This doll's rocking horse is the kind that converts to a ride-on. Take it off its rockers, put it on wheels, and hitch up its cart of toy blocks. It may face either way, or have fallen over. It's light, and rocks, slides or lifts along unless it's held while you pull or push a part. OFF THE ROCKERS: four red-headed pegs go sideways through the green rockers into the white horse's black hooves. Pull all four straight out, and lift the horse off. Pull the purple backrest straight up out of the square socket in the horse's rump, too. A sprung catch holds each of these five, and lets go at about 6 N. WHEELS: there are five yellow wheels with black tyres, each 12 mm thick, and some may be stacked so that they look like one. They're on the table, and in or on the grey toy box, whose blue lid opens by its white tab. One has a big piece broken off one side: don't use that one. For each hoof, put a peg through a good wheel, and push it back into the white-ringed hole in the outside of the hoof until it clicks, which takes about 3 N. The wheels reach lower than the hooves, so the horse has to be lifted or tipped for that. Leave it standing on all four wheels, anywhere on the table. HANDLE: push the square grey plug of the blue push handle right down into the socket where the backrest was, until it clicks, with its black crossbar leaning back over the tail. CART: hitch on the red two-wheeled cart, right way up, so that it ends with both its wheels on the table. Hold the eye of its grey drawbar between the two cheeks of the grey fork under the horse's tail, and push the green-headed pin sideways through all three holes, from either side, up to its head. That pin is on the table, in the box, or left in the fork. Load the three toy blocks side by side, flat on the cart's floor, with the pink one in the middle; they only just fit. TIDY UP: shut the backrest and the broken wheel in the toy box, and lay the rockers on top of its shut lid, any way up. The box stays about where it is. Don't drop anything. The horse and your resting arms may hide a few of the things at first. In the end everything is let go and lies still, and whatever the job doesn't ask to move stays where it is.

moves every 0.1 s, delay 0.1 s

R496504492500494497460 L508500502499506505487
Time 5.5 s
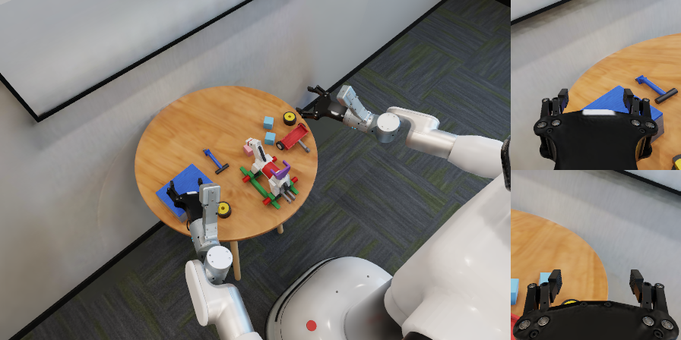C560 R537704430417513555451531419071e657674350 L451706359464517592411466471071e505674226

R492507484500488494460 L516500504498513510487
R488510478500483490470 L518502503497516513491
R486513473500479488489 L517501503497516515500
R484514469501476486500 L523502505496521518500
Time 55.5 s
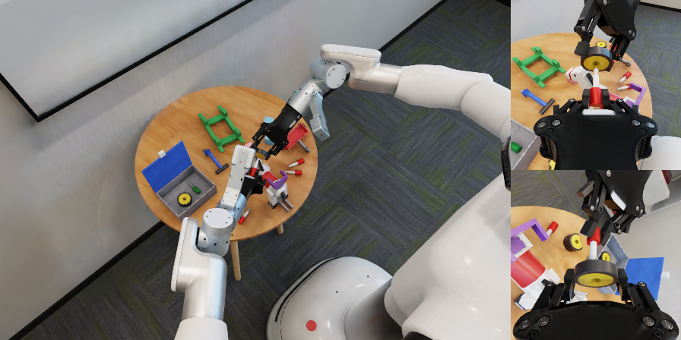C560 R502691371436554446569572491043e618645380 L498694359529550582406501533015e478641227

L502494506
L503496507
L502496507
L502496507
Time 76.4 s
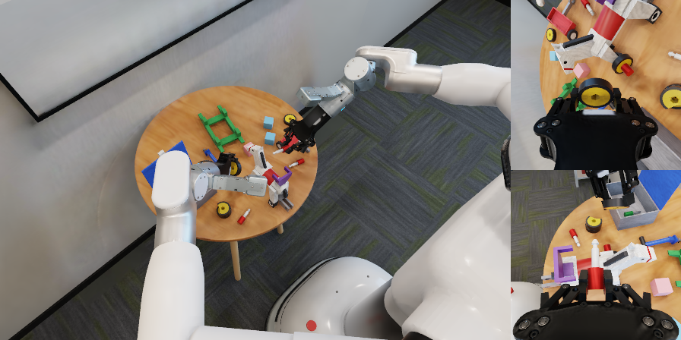C560 R519694376432561460551500414015e641643381 L486700366537573558513434574043e473627252

L541483506515503478490e504522490
L531488504511502484490e504520494
L522493503507501488490
L519492503507501490490
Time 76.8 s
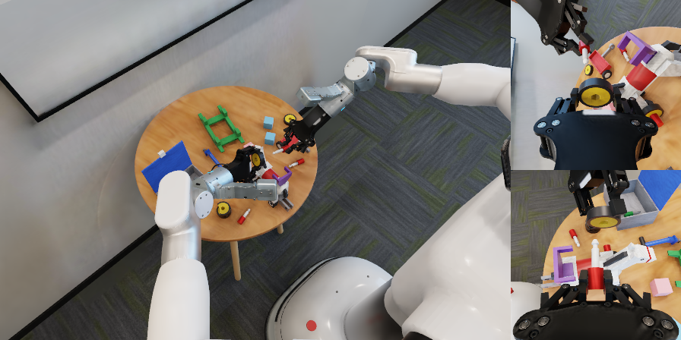C560 R519694376432561460551500414015e641643381 L501693369556548568496420560043e474634249

L519492504507501490490
L512496502503501494490
L504500501
L499499502
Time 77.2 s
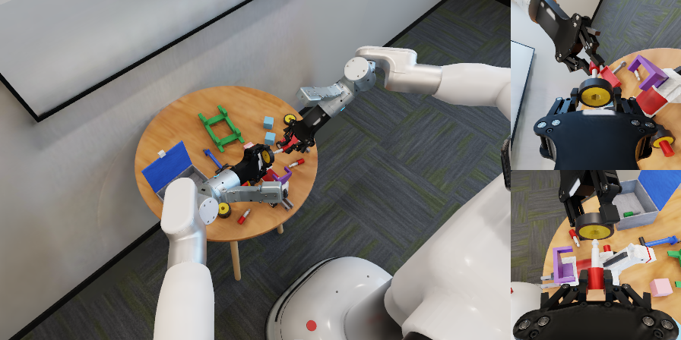C560 R519694376432561460551500414015e641643381 L507690369561537570488417555043e475637249

L500499502
L501499501
L500498501
L500498501
L500499501
L500499501
L500499501
hold
L500499501
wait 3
R497499498
R495498496500500499490
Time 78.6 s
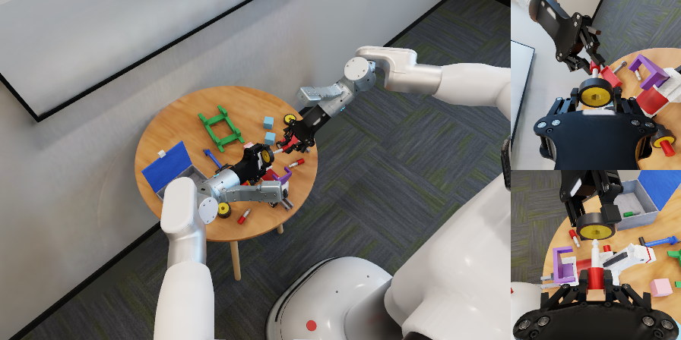C560 R519693376432561460550500414015e641643381 L507690369561537570488417555043e475637249

R494498496
R496498497
R497500497
R496500496
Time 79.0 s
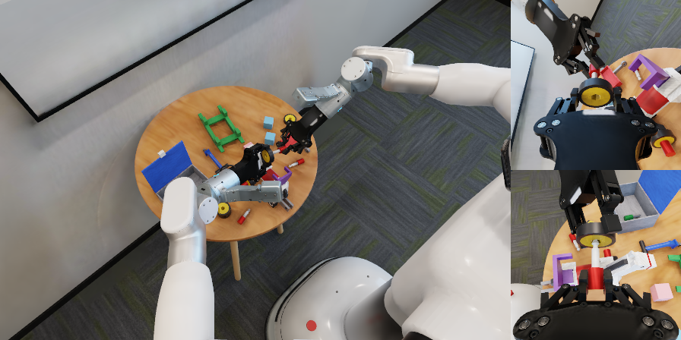C560 R517693374432561460550500414015e639644382 L507690369561537570488417555043e475637249

R495499496
R494498496
R494498495
R495499495
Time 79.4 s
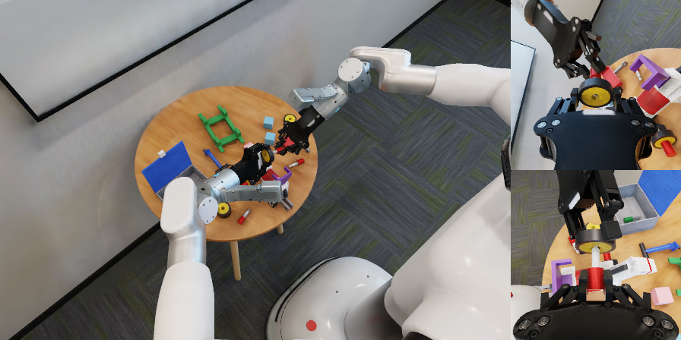C560 R515692373432562460550500413015e637644382 L507690370561537570487417554043e475637249

R495499495
R494499495
R495499496
R495499496
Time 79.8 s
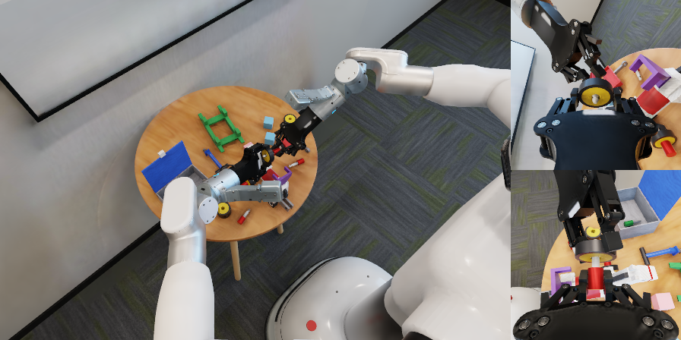C560 R512692372432562460550500413015e636644382 L507690370561537570488417554043e475637249

R495499495
R496499496
R498499498
hold
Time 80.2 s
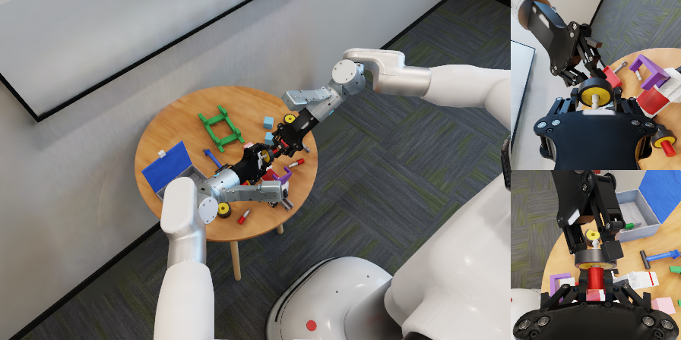C560 R511691371432562460550500413015e634644382 L507690370561537570488417554043e475637249

hold
hold
L500500500500500500514
L500500500500500500512
L500500500500500500510
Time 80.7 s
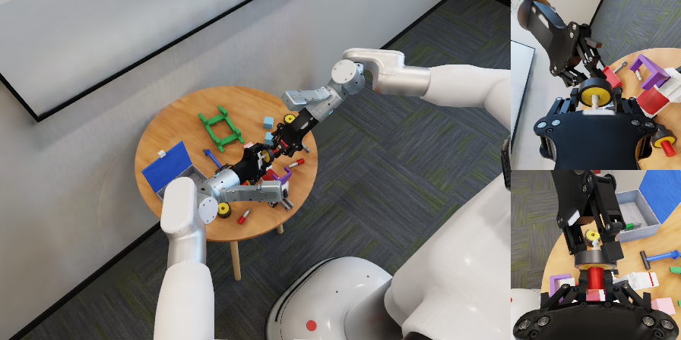C560 R510691371432562460550500414015e634644382 L507690370561537570488417555048e475637249

hold
hold
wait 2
R509503505 L494495494
R516506510 L488492486
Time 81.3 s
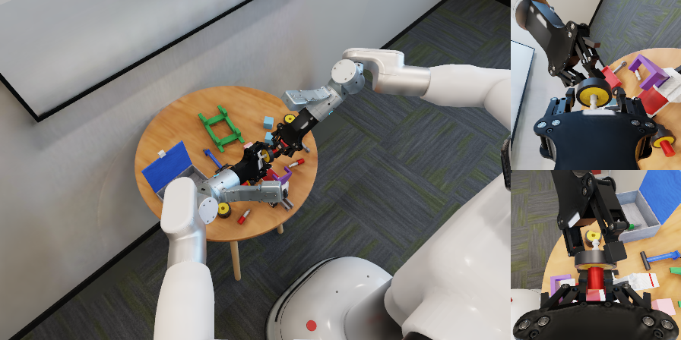C560 R511691371432561460551500414016e634644382 L507690369562537570488417555054e475637249

R518522521501497498490 L488501485499505508500
R515535528502494497490 L492512488497510516500
R513545535503494496490 L500522497496514522500
R511546536502493497490 L507529504495516526500
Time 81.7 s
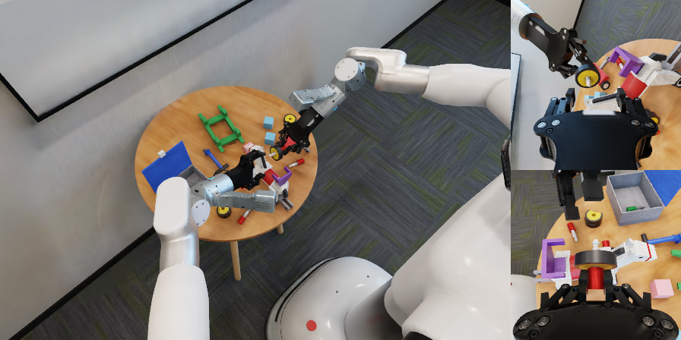C560 R517701379436564457556500417016e634644382 L503694363561549562506419558054e474634249

R509540531502494497490 L512530507495516525500
R507534526502495497490 L511528506496516523500
R504523518501496498490 L508522505496513519500
R503517514 L508516504497510514500
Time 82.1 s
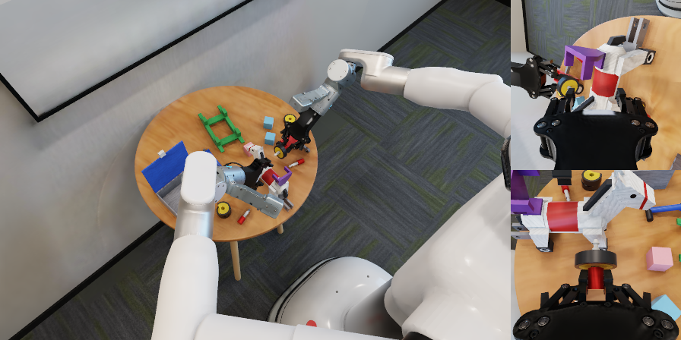C560 R521715390443567452564500423016e624646380 L506708365551573545546432557054e475633259

R501508507 L505511504498507511500
R501503503 L503510502498505508500
L502504502499503504500
hold
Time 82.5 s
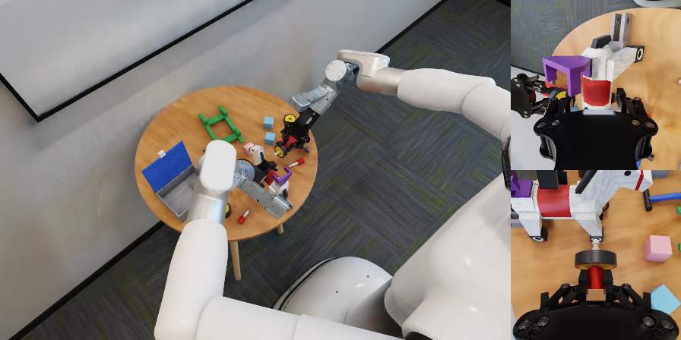C560 R522718393443567452564500424016e620647380 L508713365544581538561442554054e477633265

hold
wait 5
L502505502501501500500
L504510504502501499500
L507513504
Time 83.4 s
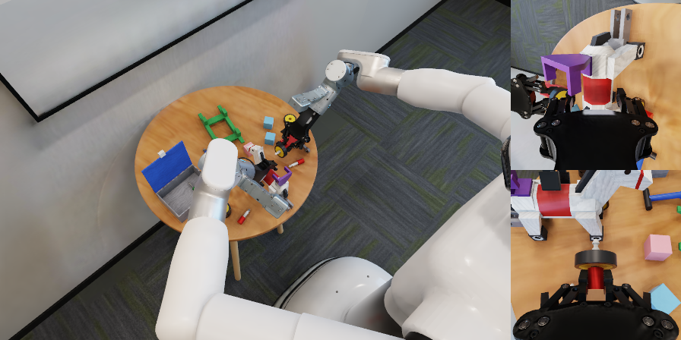C560 R522718393444567452565500424016e620647380 L508713367544581538562442552054e477633266

L507514504500501499500
L507511504
L506509502
Re498495502 L504506501500500499460
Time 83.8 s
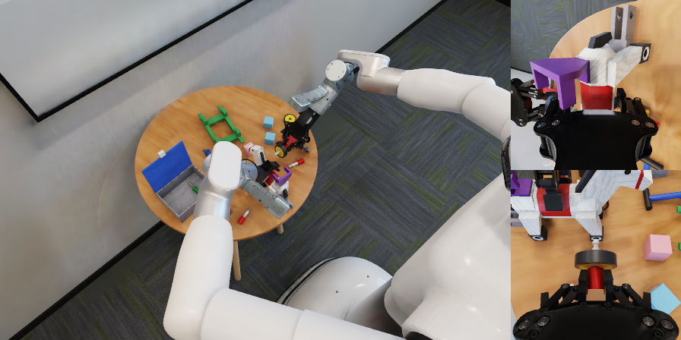C560 R522718393444567452565500424016e620647380 L510718368545581538562441551054e479635268

Re498495502 L502503500500500499460
R501501502 L501502499500500500460
R500500502 L501502499500500500460
L501502499500500500460
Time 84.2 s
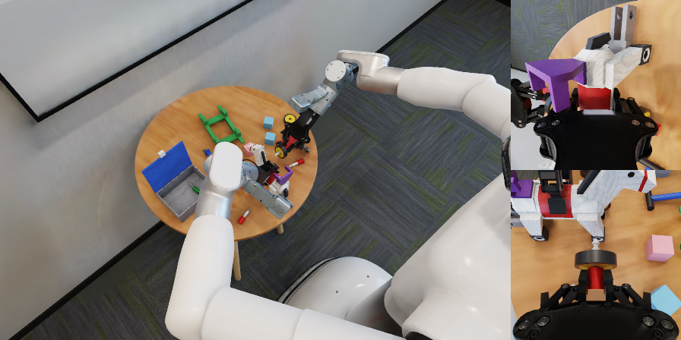C560 R522719392444567452565500424016e619645380 L511718369545580539562441551040e479636269

L501502499500500500460
R493499495503500497490 L501492499
R486499489506499493490 L500483498501500499490
R484496485506498494490 L498471498505499494490
R485496486505499496490 L494465498509498491490
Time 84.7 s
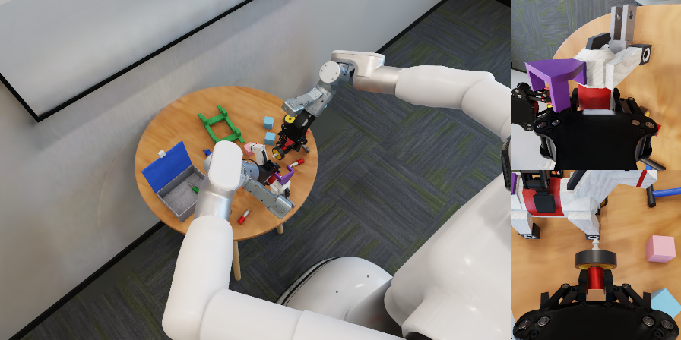C560 R519719390448573456565499424016e618644380 L512715368547579539561439551040e478635267

R493499493503499497490 L494472498507499493490
R497499496 L495481498505499495490
L499489500503500497490
L499495500
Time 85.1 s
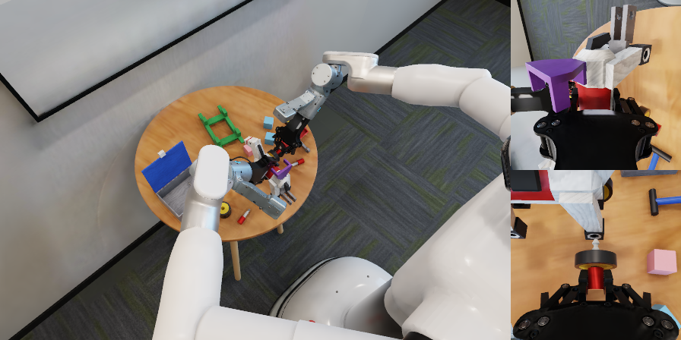C560 R516718388451576458565500424016e616643381 L510705367553571546554430546040e476633261

hold
hold
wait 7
R500501498499501501490
R500503496499502501490
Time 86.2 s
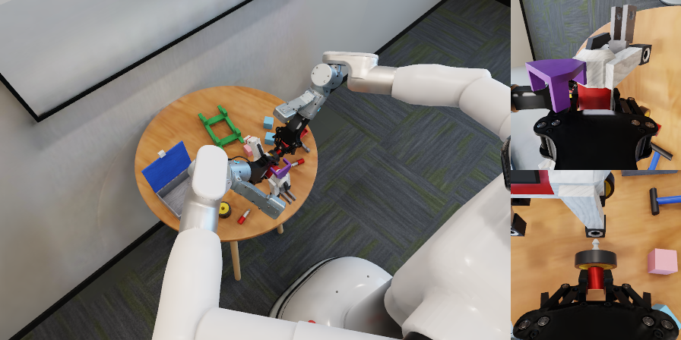C560 R516718388451576458565500424016e616643381 L510704367554571546554429546040e475633260

R500503497
hold
R497499498
R494499496
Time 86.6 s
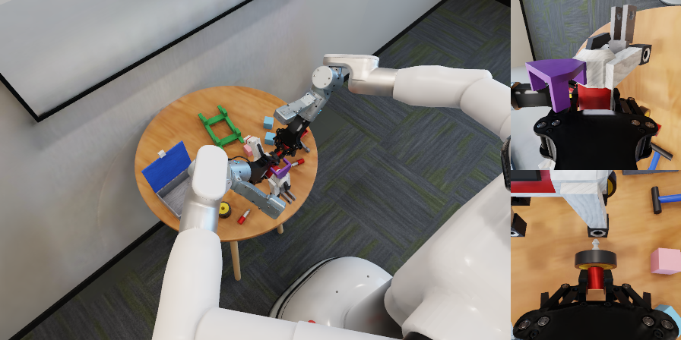C560 R517719387451576458565500424016e617643380 L510704367554571546554429546040e475633260

R493499494
R493498494
R493498495
R494499495
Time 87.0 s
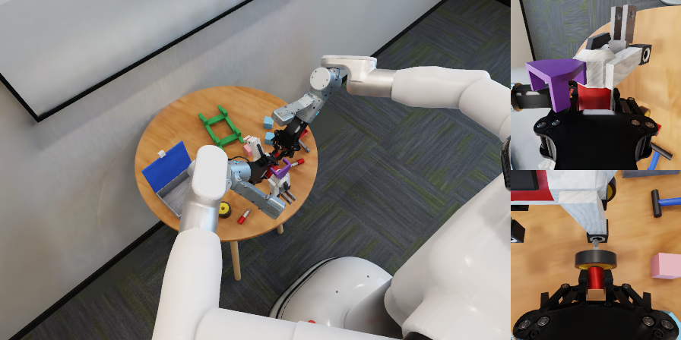C560 R515719386451576458564500423016e616643380 L509705367553571546554429546040e475633260

R493498493
R493498493
R493499493
R493499493
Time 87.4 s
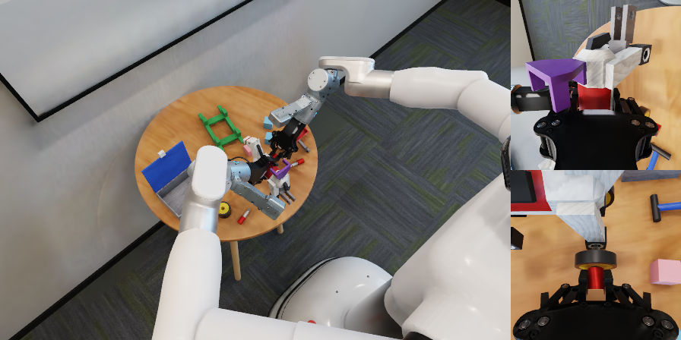C560 R513719384450576458564500423016e615644380 L509705367553571546554429546040e475633260

R493499493
R495499494
R497499496
R498499497
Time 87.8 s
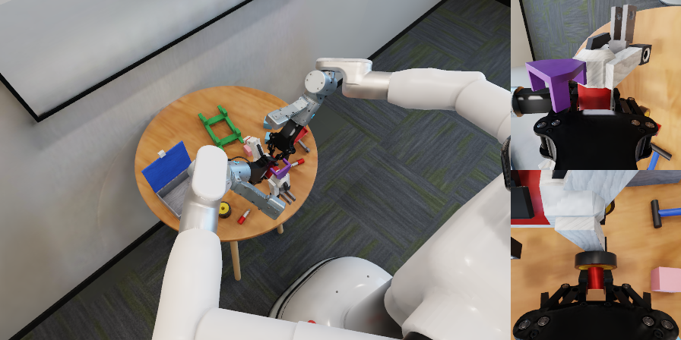C560 R511719383450576458564500423016e614644379 L509705367554571546554429546040e475633260

R499499497
R499499497
R498499497
R498500497
R498500497
R499499497500500501514
R499499497500500501512
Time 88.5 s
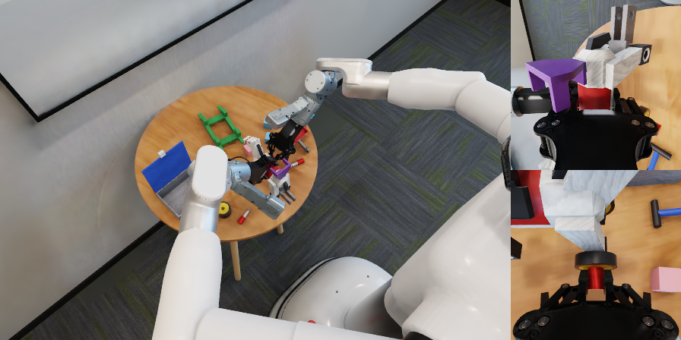C560 R511719383450576459564500423016e614644380 L509705367553571546554429546040e475633260

R499500497499500500509
L499502499
L499502499
L499502499
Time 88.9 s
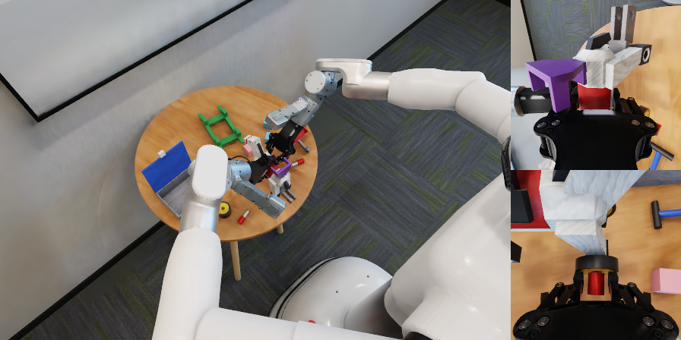C560 R511719383450576458564500423026e614644380 L510704367554570546554429545040e475633260

L499502499
R503495502 L499502499
R506491505 L499501499
R509486510 L500511498502499501490
R510483512 L500520497505499503490
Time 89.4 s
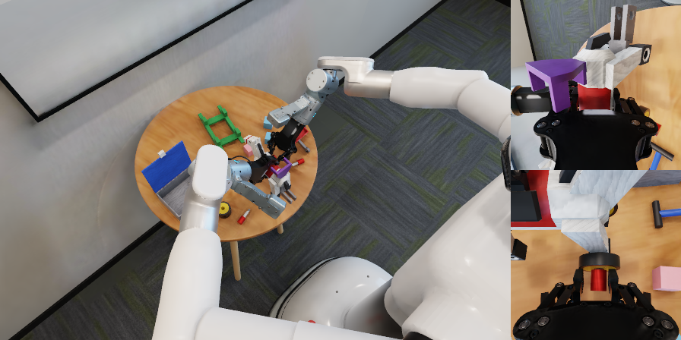C560 R513717383450576458564499423026e615643380 L510705368553570547554429545040e476634260

R508486510 L502528494505499503490
R505490508 L502529494505500502490
R502495504 L502524495
R500497502 L500519496
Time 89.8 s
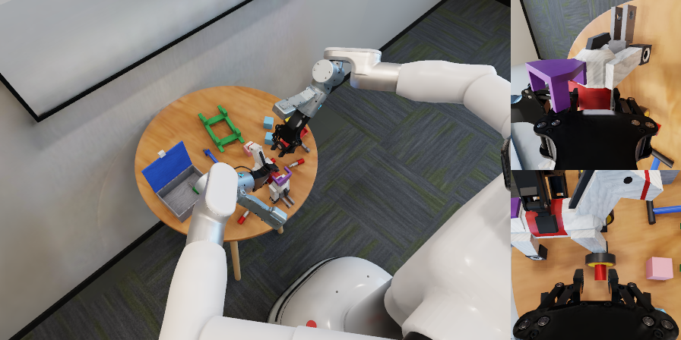C560 R515713386450576458564499423026e618641382 L510714367551568553557428539040e476638258

R500498501 L499509499
R500498502 L499504499
R500499502 L499502499
R500498502 L500502499
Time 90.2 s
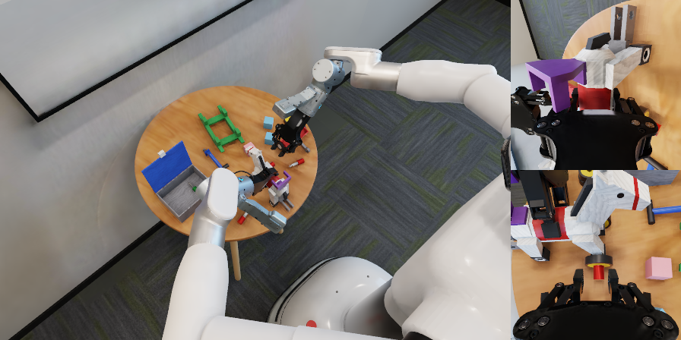C560 R516713386450576458564499423026e618641382 L510717366551568553557428539040e477640258

R500499502 L500502499
R500499502 L500502499
R500498502 L499502499
R500499502 L499502499
R500499502
R500499502
R500499502
R500499502
R500498501
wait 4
R503496510501506498531 L500500499500499501514
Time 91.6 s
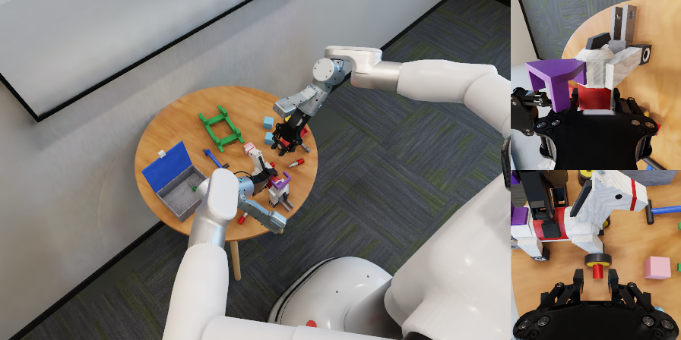C560 R516712386450576458564499423026e619641382 L510717366551568553557428539040e477640258

R507492520501512496531 L500500499500499501512
R513492538502522494520 L495492494500500500509
R517495551502531492505 L488485488
R521502556503534491500 L477474480499497498477
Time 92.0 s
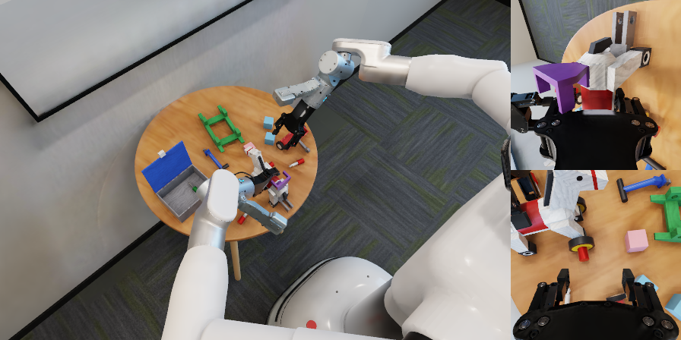C560 R519710398447580472542497409056e624639383 L510716365550568553557428539051e476639255

R521509556503534491500 L472467474497495496477
R520520551502532491500 L472477474490483488485
R519527549501531492500 L477487477484473479500
R515532535500523493500 L480501475481471476500
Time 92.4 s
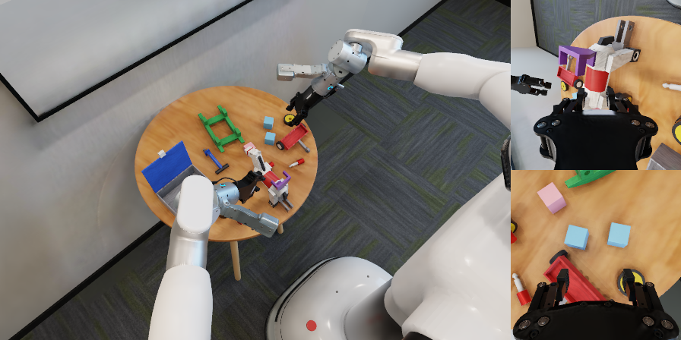C560 R528714422452588502494499400056e628641383 L501705356551566555536425556028e473633245

R511534523500516495500 L480507475481470477500
R506526514500511497500 L481511474481470477500
R504519508499507498500 L483513473480471476500
R501510503499503499500 L483516473480471475500
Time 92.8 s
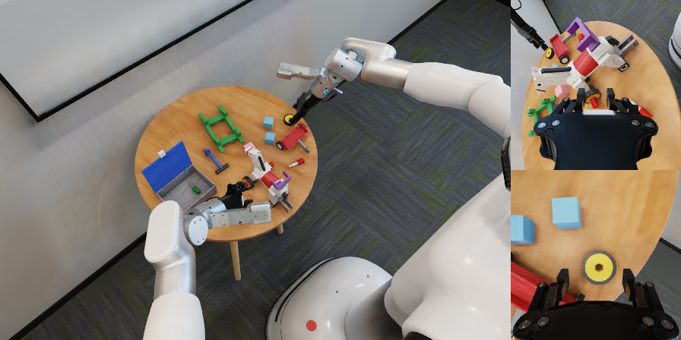C560 R532725432459590512472500404056e624646381 L493707347549563559480442579028e473631236

R501505500 L483517473481470475500
R500502499 L484528473481471476500
L485536474481472477500
L492540482485479482500e505516497
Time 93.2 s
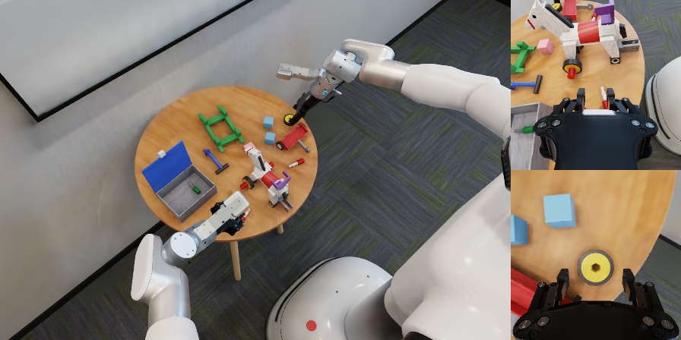C560 R532726432460591512470500405056e622646380 L486714339546562563431480570028e474632230

L497539490489486488500e505519504
L505527501495493493500
L509516507498498498500
L506506506
